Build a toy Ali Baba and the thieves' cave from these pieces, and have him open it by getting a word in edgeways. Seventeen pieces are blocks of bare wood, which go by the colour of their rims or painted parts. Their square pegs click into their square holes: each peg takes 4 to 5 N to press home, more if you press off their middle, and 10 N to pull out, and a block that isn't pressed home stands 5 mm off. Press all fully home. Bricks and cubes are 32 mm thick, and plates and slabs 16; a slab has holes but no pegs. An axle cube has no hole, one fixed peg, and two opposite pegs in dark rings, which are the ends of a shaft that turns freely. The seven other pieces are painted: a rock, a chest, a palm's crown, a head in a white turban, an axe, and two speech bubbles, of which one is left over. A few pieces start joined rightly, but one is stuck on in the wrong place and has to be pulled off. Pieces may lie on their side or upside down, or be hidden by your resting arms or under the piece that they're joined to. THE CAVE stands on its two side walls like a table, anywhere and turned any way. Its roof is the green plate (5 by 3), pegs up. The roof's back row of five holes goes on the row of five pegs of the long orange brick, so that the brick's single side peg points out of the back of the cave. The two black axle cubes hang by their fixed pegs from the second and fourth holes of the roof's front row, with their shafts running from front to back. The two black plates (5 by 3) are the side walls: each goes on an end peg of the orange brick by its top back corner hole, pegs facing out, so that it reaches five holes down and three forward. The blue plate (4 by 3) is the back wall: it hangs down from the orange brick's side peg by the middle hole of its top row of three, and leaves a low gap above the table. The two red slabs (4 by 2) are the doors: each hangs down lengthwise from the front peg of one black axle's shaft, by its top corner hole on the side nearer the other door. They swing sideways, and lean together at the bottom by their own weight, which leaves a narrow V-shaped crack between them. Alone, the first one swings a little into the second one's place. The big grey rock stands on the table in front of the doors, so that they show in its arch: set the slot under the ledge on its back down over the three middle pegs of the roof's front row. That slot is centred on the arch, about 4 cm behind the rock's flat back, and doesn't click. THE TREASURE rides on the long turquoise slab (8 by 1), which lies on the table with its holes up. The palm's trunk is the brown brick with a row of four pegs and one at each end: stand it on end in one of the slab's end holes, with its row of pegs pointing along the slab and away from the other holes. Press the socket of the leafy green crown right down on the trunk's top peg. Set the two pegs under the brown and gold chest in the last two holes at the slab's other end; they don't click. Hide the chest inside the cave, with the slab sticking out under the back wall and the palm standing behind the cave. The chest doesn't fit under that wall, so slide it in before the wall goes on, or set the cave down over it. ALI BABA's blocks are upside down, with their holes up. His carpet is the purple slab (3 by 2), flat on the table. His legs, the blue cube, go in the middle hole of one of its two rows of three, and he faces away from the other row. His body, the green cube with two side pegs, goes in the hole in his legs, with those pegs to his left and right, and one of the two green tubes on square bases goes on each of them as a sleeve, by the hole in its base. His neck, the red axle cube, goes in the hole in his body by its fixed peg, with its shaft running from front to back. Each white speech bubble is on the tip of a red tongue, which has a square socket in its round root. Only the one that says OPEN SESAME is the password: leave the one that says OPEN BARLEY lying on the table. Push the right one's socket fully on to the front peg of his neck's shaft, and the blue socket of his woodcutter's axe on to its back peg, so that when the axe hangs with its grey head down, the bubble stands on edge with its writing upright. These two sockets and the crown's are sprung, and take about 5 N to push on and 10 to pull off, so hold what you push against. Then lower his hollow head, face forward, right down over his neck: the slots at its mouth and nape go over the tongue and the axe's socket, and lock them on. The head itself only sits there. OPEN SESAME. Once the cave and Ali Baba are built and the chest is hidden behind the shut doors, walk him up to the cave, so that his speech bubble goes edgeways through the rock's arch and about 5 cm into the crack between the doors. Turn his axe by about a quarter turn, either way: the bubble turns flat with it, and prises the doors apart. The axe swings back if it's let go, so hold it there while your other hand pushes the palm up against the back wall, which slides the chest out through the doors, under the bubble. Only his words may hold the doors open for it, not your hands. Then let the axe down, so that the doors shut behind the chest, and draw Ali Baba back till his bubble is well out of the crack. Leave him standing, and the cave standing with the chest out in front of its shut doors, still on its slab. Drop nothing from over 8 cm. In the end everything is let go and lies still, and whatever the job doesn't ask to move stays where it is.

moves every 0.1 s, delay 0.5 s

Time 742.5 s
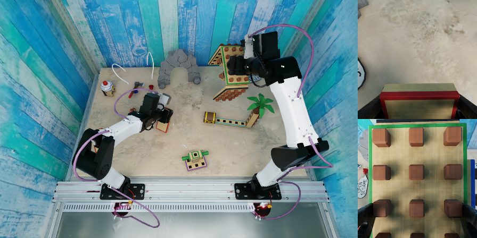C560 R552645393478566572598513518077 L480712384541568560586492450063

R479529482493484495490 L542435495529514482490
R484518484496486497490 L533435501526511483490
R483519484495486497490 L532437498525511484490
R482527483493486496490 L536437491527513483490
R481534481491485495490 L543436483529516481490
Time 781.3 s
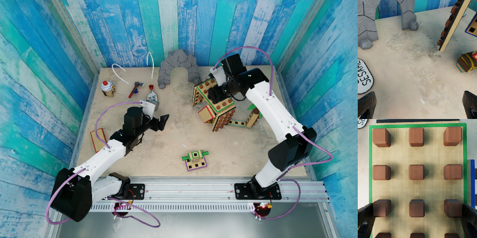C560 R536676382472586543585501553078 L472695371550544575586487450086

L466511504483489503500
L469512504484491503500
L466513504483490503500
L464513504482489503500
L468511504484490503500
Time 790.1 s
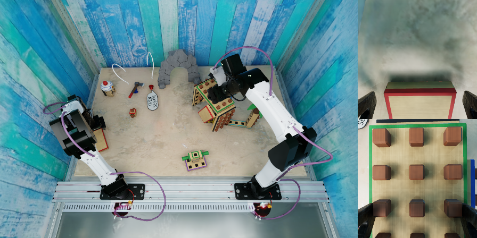C560 R535676382472586543585501553078 L384734364500600500590500543086

L501505498
L501505498
L502505498
L501503498
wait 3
L500500500501500500460
L500501500501500500460
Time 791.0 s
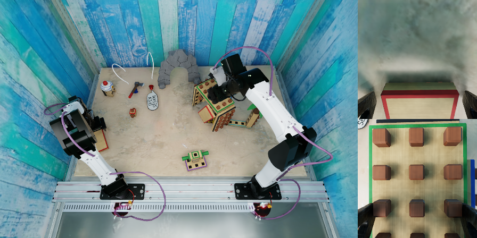C560 R535676382472586543585501553078 L385736363501600499590500543086

L501500500500500500460
L501500499500500500460
L502500499500500500460
L501500500500500500460
hold
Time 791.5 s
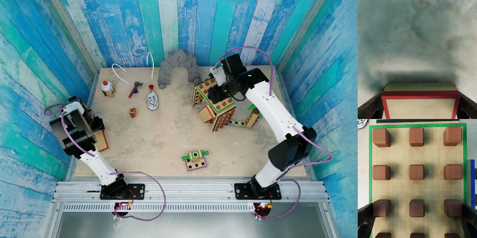C560 R535676382472586543585501553078 L384736363500600500590500543066

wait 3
R504496493503500501490 L501490500
R507492485506499502490 L501480500
R508485477509499504490 L502468500
R508476469513499506490 L502456501501501500490
R504469471514498507490 L508450513507504502490
R500468477514498508490 L515448522511508504490
R498477488509498506490 L524451528515511504490
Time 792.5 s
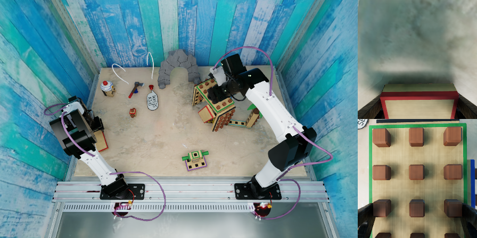C560 R536677382471585544585501553078 L384736363500600499590500543063

R497488495504499504490 L531454535517513504490
R497495498 L527461532516512503490
R498496498 L527464534519512503490
R498496498 L529465536521513503490
R498496498 L528467534521512502490
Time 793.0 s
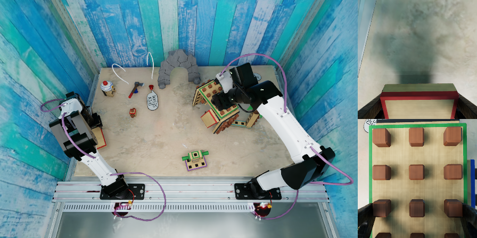C560 R538669372466579552583499555078 L385727366499600502591500541063

R498496498 L533468534521514501490
R498496498 L535469535522514501490
R499496499 L534471532521514501490
R499496499 L537468532522514501490
R499496499 L539465533524515500490
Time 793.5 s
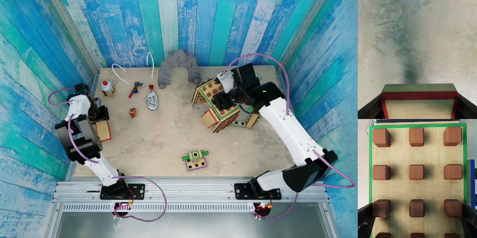C560 R537668371465577553583499556078 L395719375496599516596500528063

R499496499 L536466531522514500490
R499496499 L539464530523515499490
R499496499 L541463530524515499490
R499497499 L539464527523514499490
R499497499 L543461526524515498490
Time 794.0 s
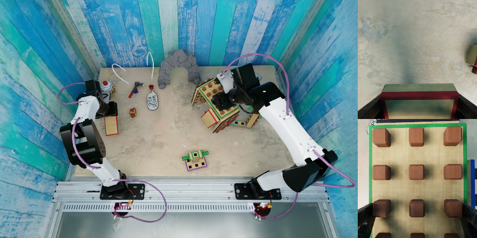C560 R537668371465577553583499556078 L407716383498595532599498513063

R499497499 L545459526526516498490
R499497499 L542460523524515498490
R499497499 L545458522525516497490
R499497499 L546456522526516497490
R499497499 L544457519525515496490
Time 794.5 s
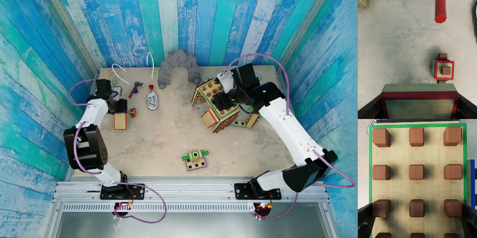C560 R537668371465577553583500555078 L420712389503589546600497498063

L547454517525516496490
L549451515526517495490
L546452513525516495490
R499502500 L548451510526517495490
R500502501 L550450508527517494490
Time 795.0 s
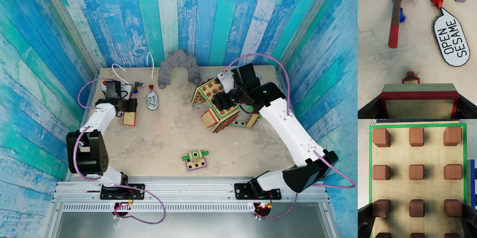C560 R537667371465577553583500555078 L434708393513580559598497482063

R500502500 L548450506526516494490
R500502500 L549447503526516493490
R500502500 L550445501527517492490
R500502500 L547446500526516492490
R500502500 L548445496527517492490
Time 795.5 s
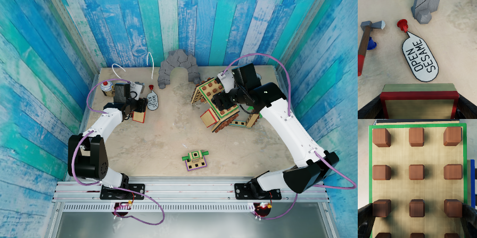C560 R537666371464576554583500556078 L449704394525570567594498467063

R500502500 L549444493527517491490
R500502500 L546444492526516491490
R500502500 L547442489527517490490
R500502500 L547441487527517490490
L544442485526516490490
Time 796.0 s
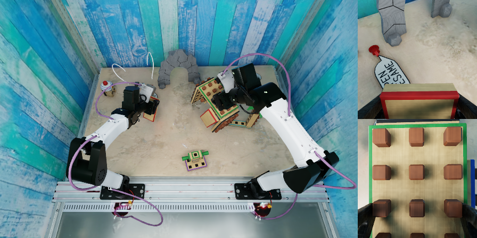C560 R537666371464576554583500556078 L465699392540556572587501451063

L545441481526517489490
L545440478527517488490
L542441478526516488490
L542441475526516487490
L541440474526516486490
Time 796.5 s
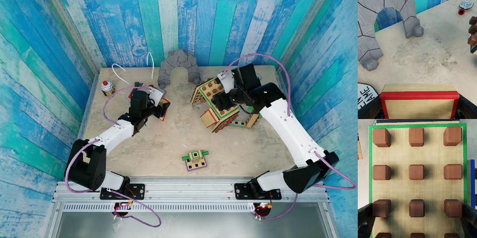C560 R537667371464576553583500556078 L480695387555543572578505437063

L533443477523514487490
L531444478522514488490
L528447479521512488490
L527451478520512489490
L525456480518511489490
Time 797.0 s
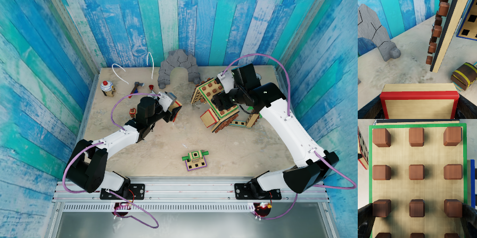C560 R537667371464576554583500556078 L493690380567530568569509428063

L522460484516509490490
L520463486515508491490
L518468487513508492490
L514470490512506493490
L513471493511505493490
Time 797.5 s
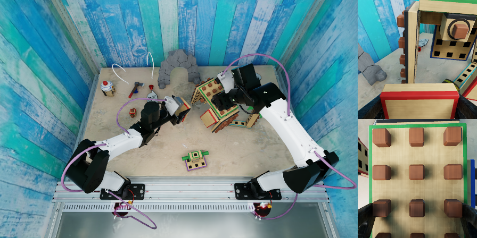C560 R537667371464576554583500556078 L503683374577517562560514422063

L514472495511505493490
L515472498510505494490
L513469498510504494490
L512464498511504493490
L511461497512504492490
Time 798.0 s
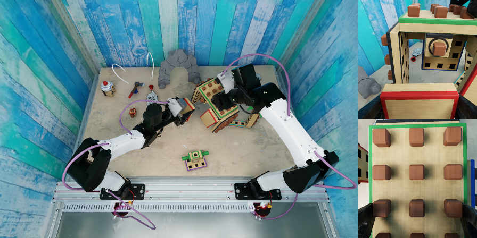C560 R537667371464576554583500556078 L507680372580510559557517420063

L510460497512504492490
L510459497512504492490
L510459497512504492490
L510459497512503492490
L510459497512504492490
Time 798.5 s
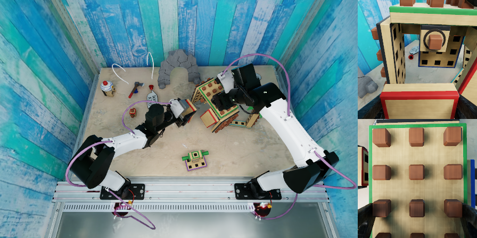C560 R537667371464576553583500556078 L509684372580512558556516419063

L509459497512503492490
L509459498512503492490
L509459498512503492490
L509459498512503492490
L509459498512503492490
L509459498512503492490
L507462498511503492490
L504471498508502494490
L502483497505502496490
L501489497503502498490
L501490497503502498490
L501491497502502498490
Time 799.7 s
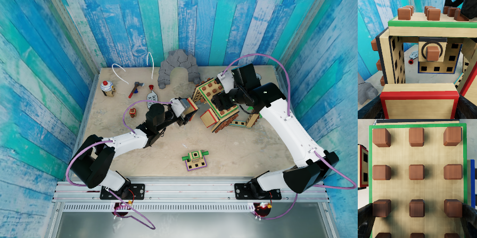C560 R537667371464576553583500556078 L511678372582506557556519419063

L501491497502502498490
L501491497
L501491498
L501491498
L501491498
L501491498
L501491498
L501492498
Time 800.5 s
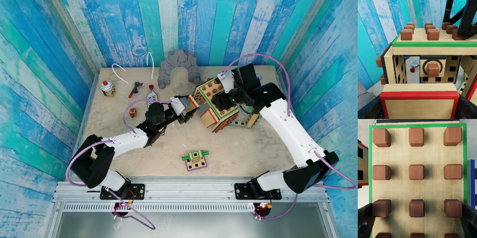C560 R537667371464576553583500556078 L511676372582503557555520419063

L500494498
L500496498
L499496499
L499497499
L499497499
L499497499
L499497499
L499497499
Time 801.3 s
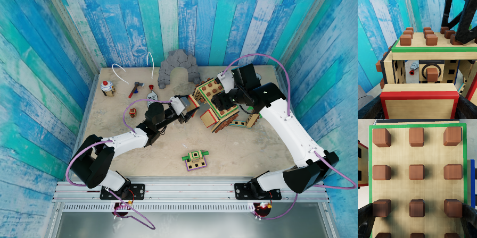C560 R537667371464576553583500556078 L512674372583501556554521419063

L499497499
L499497499
L499497499
L499497499
L499497499
L499498500
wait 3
L503500502
L505500503499500500490
L506499504
L508502505498501501490
L509507506497501502490
L510512506496500502490
L510518506495500503490
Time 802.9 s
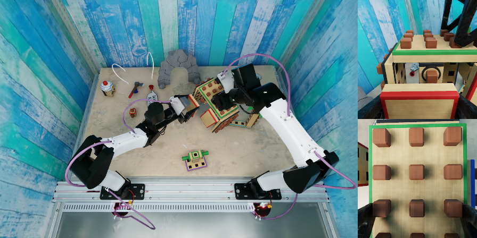C560 R537667371464576553583500556078 L512673371583500556555521419063

L509522505494500504490
L506520506494500503490
L504518506495499503490
L504518505495499503490
L504519505495499503490
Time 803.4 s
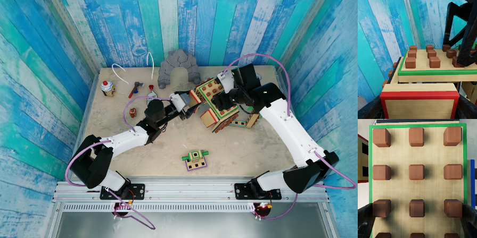C560 R537667371464576553583500556078 L514668372584496555554522419063

L504519505494499503490
L504519505494499503490
L504519505494499503490
L504519505495499503490
L504519505495499503490
L503517505495499503490
L502513504496499502490
L502513504496499502490
L502513504496499502490
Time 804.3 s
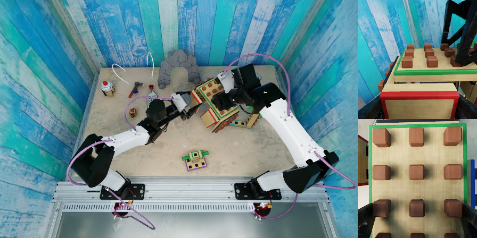C560 R537667371464576553583500556078 L514669372584497555554522419063

L502513504496499502490
L502513504496499502490
L502513504496499502490
L501511503496499502490
L501507502497499502490
L500504501
L500503501
L499504501
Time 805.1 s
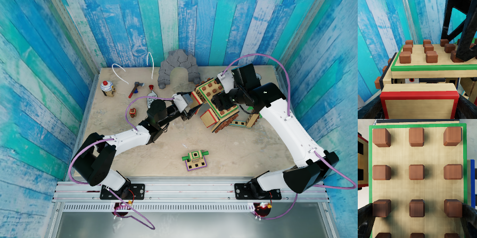C560 R537667371464576553583500556078 L515671373584499555554521418063

L499503501
L499503501
L499503501
L499503501
L499503501
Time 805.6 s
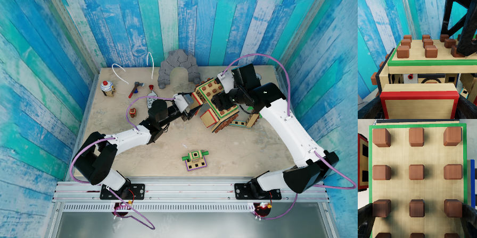C560 R537667371464576553583500556078 L515673373584501554553520418063

L499503501
L499502501
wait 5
L499499501
L499500502
hold
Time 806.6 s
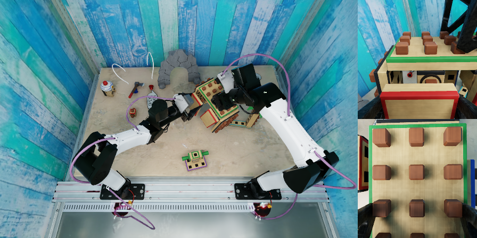C560 R537667371464576553583500556078 L515674373584502555553520418063

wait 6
L500499502
L501498503
L501498503
L500499502
hold
hold
hold
R499500499
R498500499
R497500498500499500490
R497500498
R498500498
R497500498500499500490
R498500498
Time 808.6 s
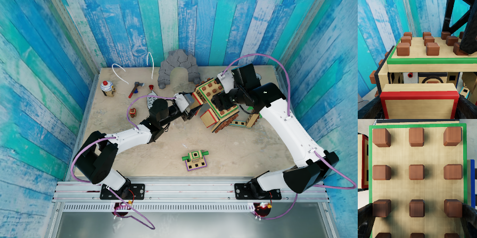C560 R537667371464576553583500556078 L516673374584502555553520418063

hold
hold
hold
R497500497499498501490 L501500500500498500490
R493500494498497502490 L502500501500497500490
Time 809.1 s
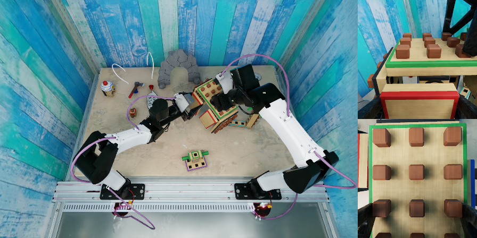C560 R536667370463576553582500557078 L516673374584502555553520418063

R490500492498495503490 L502500502499495500490
R488500490497494504490 L502500503499494500490
R484500487496492505490 L502500503499493500490
R481500484495490506490 L503500503500493500490
R478500482494489507490 L503500503500495500490
R475500479494487508490 L504500503500496500490
R475500479494487508490 L503500503
R474500478493486509490 L504500503
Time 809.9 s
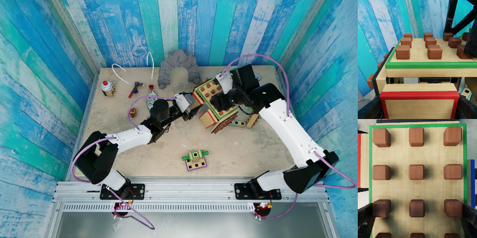C560 R535667370463576553582500557078 L516673374582502558556520420063

R472499476492485510490 L504499504
R471499475492485510490 L504499504
R468499473491484511490 L505499504
R466499470491483512490 L505498504
R465499469490482513490 L506498504
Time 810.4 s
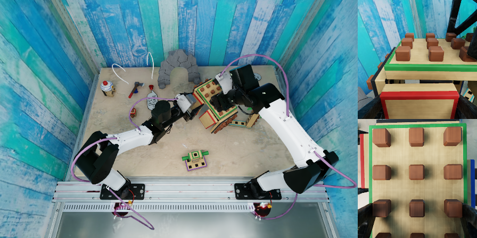C560 R535667370463576553582500557077 L516673374580502560558520421063

R465498469490482513490 L505498504
R465498469490482513490 L505498504
R465498469490482513490 L505498504
R464498469490482513490 L505498504
R465498469490482513490 L505498504
R465498469490482513490 L505498504
R464498469490482513490 L505498504
R464498469490482513490 L505498504
R464499469490482513490 L505498504
R464498469490481513490 L505498504
R464498469490481513490 L505498504
R464498469490482513490 L505498504
R472499475492485510490 L504499503
R478499480494488508490 L503499502500499500490
R482499484495490507490 L502500501
R486499487496492505490 L501500501
R486499487496492505490
R489499490497494504490 L501500500
R491500492497495504490
R493500493498496503490 L500501500
R495500495498497502490
R498500497499498501490 L499501499
R500500499500499501490
L499501499
L499501499
hold
hold
L499501499
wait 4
L499501499
hold
hold
hold
